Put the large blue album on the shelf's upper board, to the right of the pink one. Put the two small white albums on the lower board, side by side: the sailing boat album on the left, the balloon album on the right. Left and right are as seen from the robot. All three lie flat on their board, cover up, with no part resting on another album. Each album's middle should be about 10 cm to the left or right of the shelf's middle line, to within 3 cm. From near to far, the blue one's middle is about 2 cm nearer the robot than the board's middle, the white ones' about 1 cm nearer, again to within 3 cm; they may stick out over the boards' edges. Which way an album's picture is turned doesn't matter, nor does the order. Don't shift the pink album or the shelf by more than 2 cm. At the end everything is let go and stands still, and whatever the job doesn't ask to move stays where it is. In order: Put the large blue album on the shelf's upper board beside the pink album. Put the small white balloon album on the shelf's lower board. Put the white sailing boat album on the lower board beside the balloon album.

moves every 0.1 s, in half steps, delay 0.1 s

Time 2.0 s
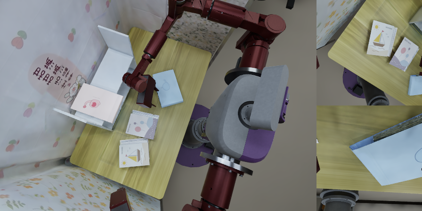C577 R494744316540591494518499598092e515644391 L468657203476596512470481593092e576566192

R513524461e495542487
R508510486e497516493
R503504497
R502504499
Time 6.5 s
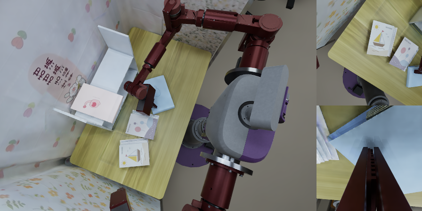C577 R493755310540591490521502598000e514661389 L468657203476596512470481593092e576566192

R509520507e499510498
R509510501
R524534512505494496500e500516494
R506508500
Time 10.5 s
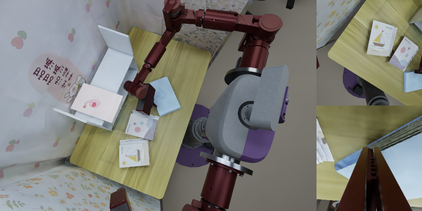C577 R493756311540591490521501598000e514661389 L468657203476596512470481593092e576566192

R507510497
R523532504505494496500e499514492
R510510498
R523530504503494497500e500514494
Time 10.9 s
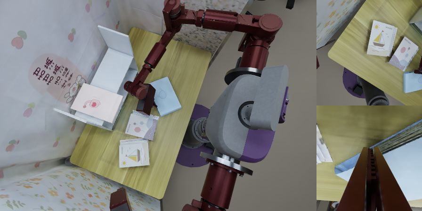C577 R493755310540591490520502598000e514661389 L468657203476596512470481593092e576566192

R508510499
R519526504e500512496
R504506500
R517524504e500510494
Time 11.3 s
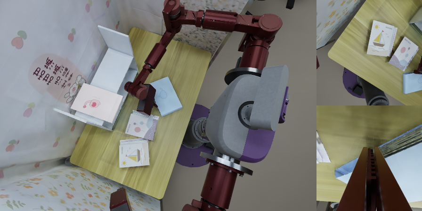C577 R494756311540591490520501598000e514662389 L468657203476596512470481593092e576566192

R506508500
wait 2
R503504501
R503492501
R500478500
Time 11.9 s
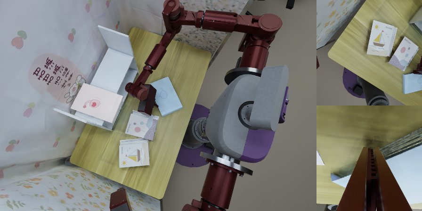C577 R494756311540591491519501598000e514661389 L468657203476596512470481593092e576566192

R500462500
R500446500
R498466501
R498490501
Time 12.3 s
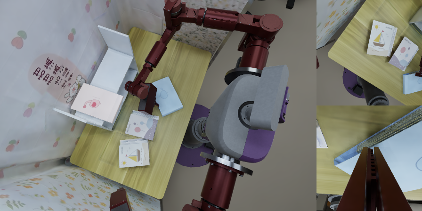C577 R495748311541591491519501598000e514658389 L468657203476596512470481593092e576566192

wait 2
R501500497
R500500496
R500500496501500502500
R499500496
R498500494
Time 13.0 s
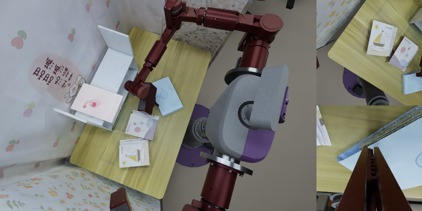C577 R495748310540591491519501598000e514657389 L468657203476596512470481593092e576566192

R500500494501500502500
R500500496
R499500496501500502500
R499500496
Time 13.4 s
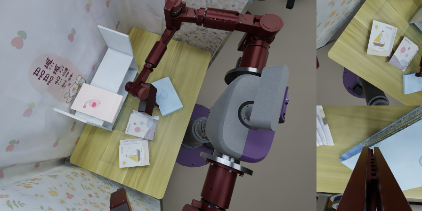C577 R495748309539591492519501598000e514657388 L468657203476596512470481593092e576566192

R500500496501500502500
R500500494
R498500494499500503500e501510502
R499502496e501510504
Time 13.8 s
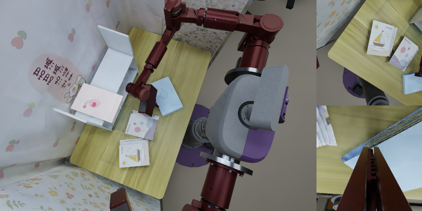C577 R494748308538592492519501598000e514657388 L468657203476596512470481593092e576566192

R500502496501500502500
R500500496
R500500496501500502500
R500500494
